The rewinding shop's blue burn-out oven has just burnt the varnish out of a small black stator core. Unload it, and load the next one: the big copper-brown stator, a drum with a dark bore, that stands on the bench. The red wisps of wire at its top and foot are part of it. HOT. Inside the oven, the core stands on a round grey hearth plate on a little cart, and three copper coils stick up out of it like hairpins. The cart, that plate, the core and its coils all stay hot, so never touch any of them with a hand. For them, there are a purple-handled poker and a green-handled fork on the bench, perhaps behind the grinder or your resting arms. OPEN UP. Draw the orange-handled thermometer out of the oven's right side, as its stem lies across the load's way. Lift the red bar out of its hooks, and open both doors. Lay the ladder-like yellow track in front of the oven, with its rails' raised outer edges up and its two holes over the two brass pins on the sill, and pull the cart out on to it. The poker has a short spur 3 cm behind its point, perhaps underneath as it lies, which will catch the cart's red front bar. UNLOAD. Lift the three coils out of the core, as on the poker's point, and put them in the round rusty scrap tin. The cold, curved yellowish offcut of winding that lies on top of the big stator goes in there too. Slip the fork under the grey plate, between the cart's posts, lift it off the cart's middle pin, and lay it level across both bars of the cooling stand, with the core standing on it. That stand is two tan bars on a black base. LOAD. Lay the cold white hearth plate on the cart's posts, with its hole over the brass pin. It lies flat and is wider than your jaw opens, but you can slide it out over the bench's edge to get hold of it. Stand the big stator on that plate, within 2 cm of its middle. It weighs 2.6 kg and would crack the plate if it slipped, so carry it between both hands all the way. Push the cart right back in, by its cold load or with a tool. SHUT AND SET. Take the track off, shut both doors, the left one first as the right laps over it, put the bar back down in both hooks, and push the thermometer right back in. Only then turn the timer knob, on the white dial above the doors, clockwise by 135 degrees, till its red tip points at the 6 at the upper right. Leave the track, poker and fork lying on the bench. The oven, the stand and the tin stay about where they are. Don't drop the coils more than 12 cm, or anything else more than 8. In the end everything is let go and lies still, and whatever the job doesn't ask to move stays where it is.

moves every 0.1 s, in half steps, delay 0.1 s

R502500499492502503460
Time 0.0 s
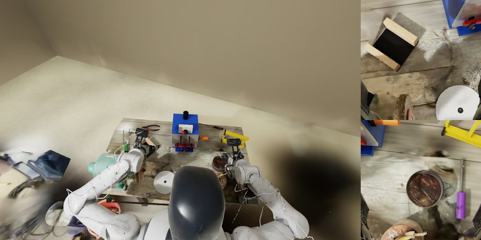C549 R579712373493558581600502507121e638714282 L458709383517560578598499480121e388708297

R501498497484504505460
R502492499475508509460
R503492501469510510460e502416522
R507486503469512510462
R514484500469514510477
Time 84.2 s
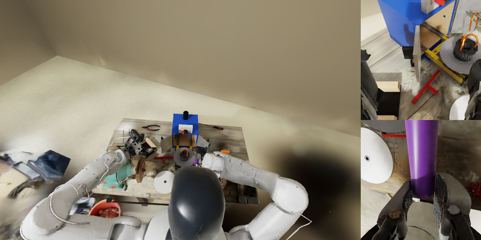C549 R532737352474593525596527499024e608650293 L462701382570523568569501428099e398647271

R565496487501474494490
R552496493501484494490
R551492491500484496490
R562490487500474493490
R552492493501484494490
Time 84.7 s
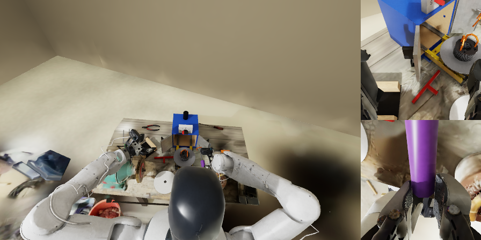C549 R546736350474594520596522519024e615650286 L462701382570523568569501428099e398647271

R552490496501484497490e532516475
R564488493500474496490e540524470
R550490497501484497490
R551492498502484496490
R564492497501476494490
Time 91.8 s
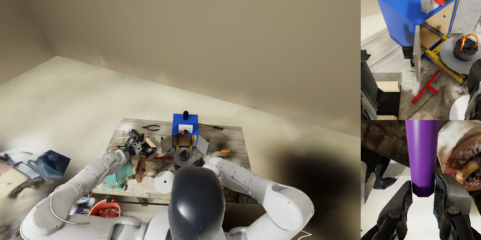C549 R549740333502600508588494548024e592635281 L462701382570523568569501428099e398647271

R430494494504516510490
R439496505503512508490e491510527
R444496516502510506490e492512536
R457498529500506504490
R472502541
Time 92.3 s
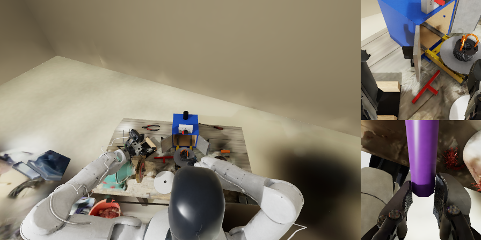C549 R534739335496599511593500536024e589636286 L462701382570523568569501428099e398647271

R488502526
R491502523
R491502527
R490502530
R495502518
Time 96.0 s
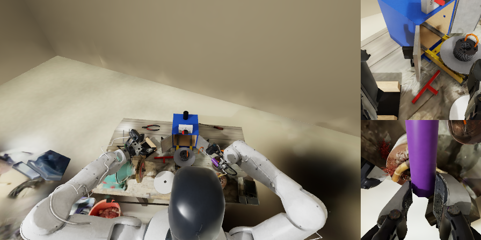C549 R569726352491599512577499564024e614646281 L462701382570523568569501428099e398647271

R559522496497490499490
R557520497497492499490
R564520500500492500490
R561518499500494500490
R558520499498492501490
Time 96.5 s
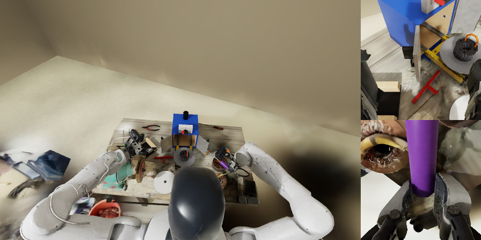C549 R585732351491599510570499571024e622652277 L462701382570523568569501428099e398647271

R565522502498492501490
R559522500498494501490
R558522499498494501490
R564524500500494500490
R559522500500496500490
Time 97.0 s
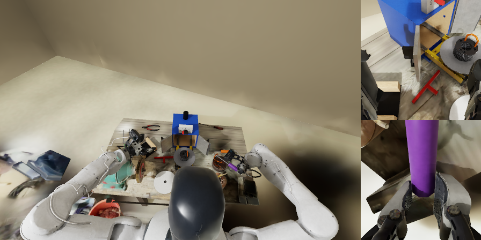C549 R601737351491599508564499577024e628658275 L462701382570523568569501428099e398647271

R557522500498496501490
R564524500498494501490e511516495
R549520500e508510497
R531522500493500493490
R522526501489498486490
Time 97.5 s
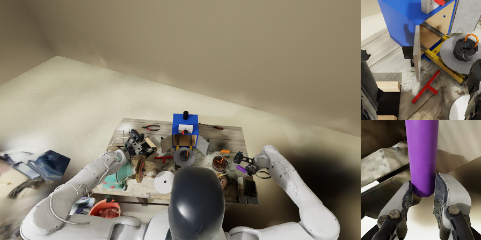C549 R615742351492599506560500580024e631662274 L462701382570523568569501428099e398647271

R509520499484498479490
R498510501482500476490
R490490506482498476490
R491478508482498476490
R489472512484500475490e417454555
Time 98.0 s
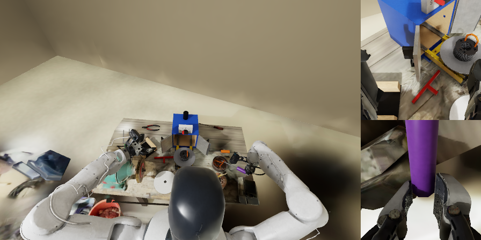C549 R616744352511599491560500580024e621656286 L462701382570523568569501428099e398647271

R488474510483500473490e405456555
R495476508485498476490
R498480504488500481490
R503486498494500490490e455482514
R508492495e462478500
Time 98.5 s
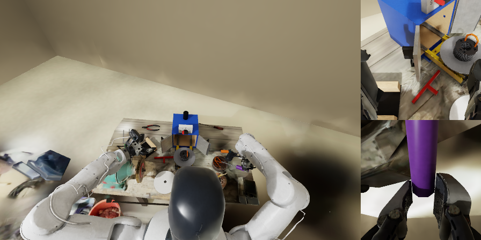C549 R614738353529594479559500581024e605649296 L462701382570523568569501428099e398647271

R516490492
R512492490
R509492492
R511494491e483486492
R509494492e480486494
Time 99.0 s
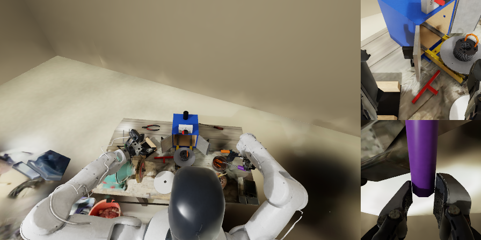C549 R616736352530593479559499581024e601646295 L462701382570523568569501428099e398647271

R507494493
R502498496
hold
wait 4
R498484501
R497466502
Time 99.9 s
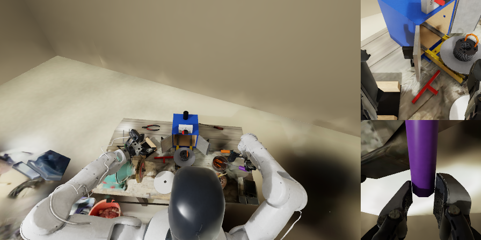C549 R617735351530593479559499581024e599644294 L462701382570523568569501428099e398647271

R477470512509494504490
R456484521515490509490
R438500522516486514490
R435508524517484513490
R441510519515486512490
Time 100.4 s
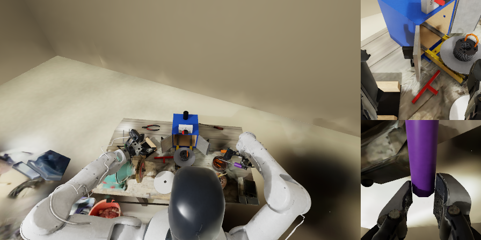C549 R608731355525596490553495585024e598642291 L462701382570523568569501428099e398647271

R441510519515486512490
R437512523517484513490
R439512520515484512490e526510493
R439512520515486512490e530514495
R433514521516484514490
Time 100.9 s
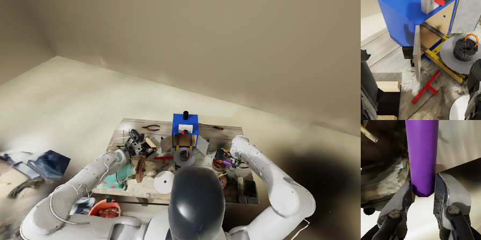C549 R593734361515599507542487590024e601642288 L462701382570523568569501428099e398647271

R438512518515484512490
R440512517515486512490
R435514520516484514490
R442514517514486510490
R446512515511490510490e516518514
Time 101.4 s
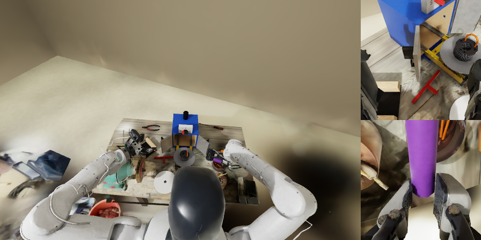C549 R577737366503597523532477592024e605644288 L462701382570523568569501428099e398647271

R446510515510490508490e512518516
R459508510507492507490
R467506507
R470504509
R470502509
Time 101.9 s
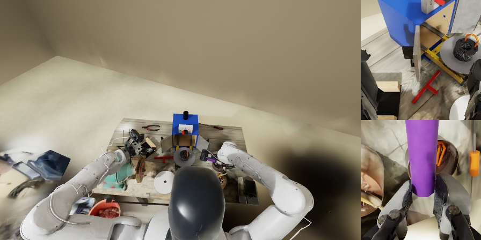C549 R567739369496596529528473592024e605646291 L462701382570523568569501428099e398647271

R483500506
R485500507
R485500507
R484500505
R487500506
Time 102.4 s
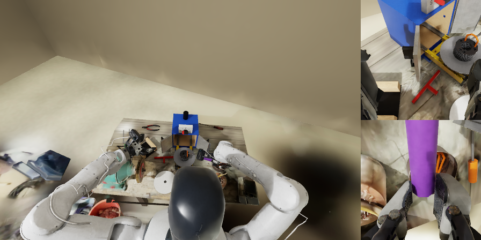C549 R562740371496596529528473592024e602646294 L462701382570523568569501428099e398647271

R485500507
R485500507
R489500505
R495500503
hold
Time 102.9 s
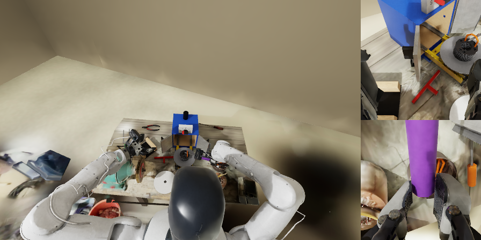C549 R559740371496596529528473592024e600646295 L462701382570523568569501428099e398647271

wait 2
R499480503
R501462502501500502490
R499448506503500505490
R499444503504500510490
R510450501503502512490
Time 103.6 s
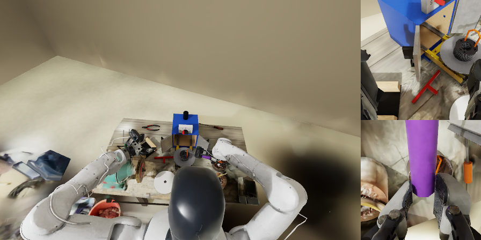C549 R559733371494596529528474592024e601645293 L462701382570523568569501428099e398647271

R521460496502504511490
R545486488497508507490
R561506480493510504490e553522479
R552514481493510504490e547524485
R549516481493508504490
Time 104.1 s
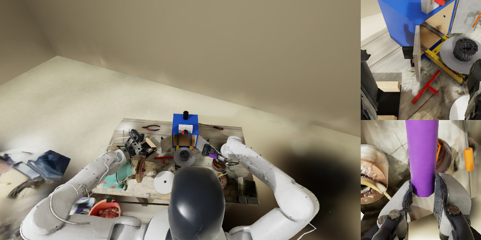C549 R568728369490596528535477591024e610646287 L462701382570523568569501428099e398647271

R559520477491510501490
R559516481491510501490
R558516480492510503490
R563518479492512503490e541528479
R558518480494510502490e539528483
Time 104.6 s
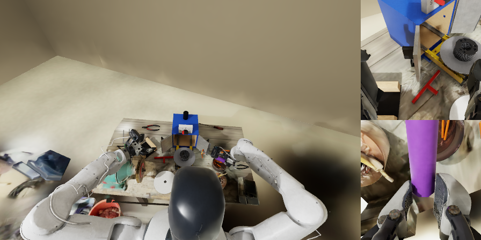C549 R582732364491597522542484589024e617650283 L462701382570523568569501428099e398647271

R554518480492508503490
R561520476491510501490
R558516483492510503490
R559516481492510503490
R565518480492512503490e533532481
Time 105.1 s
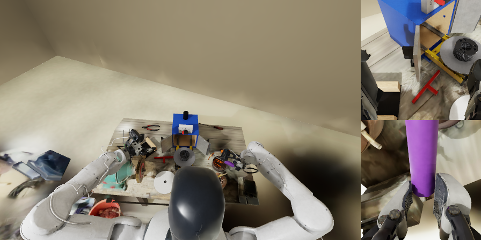C549 R597737359491598515549491586024e625656278 L462701382570523568569501428099e398647271

R557516481494510502490e532534482
R555518482494510502490
R560520479491510501490
R555518482491510501490
R539522487490508495490
